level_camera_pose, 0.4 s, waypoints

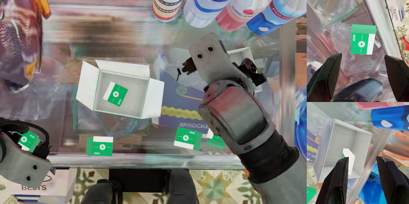R 181 599 63, 37 83 41, 72 -54 44, 32. L -222 643 -68, 1 100 0, -51 0 -86, 55. Camera 699, 5 100 1, 100 -5 0
R545650266537583541572446544032 L445661233501600500449500414055

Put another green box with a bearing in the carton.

R541649263528580553556442558044 L444670233501600499446500416056
